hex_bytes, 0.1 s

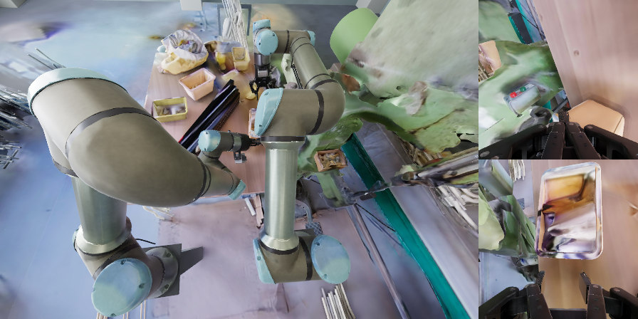R 160 616 698, 16 94 -31, -98 17 2, 50. L 133 639 415, 72 59 37, -69 67 27, 0. Camera 772, 4 89 45, 100 -5 0

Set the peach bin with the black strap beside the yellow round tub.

7E88188938038477F46F080D86285C800800800FFF
